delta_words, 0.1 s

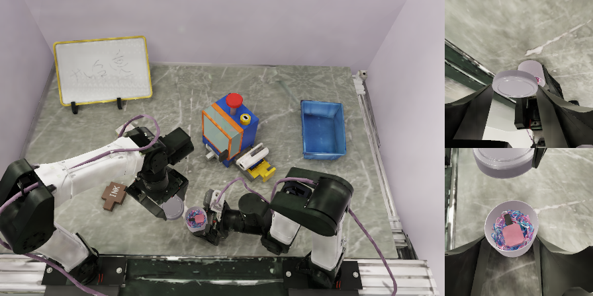R -30 918 312, -94 29 20, 21 1 98, 60. L -105 837 328, -1 100 -2, 60 2 80, 64. Camera 938, 3 86 52, 100 -4 0

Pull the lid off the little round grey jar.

R left 1 up 2 away 1 tipleft 1 close 18 L left 21 down 6 near 5 tipaway 1 cw 15 tipright 1 close 14
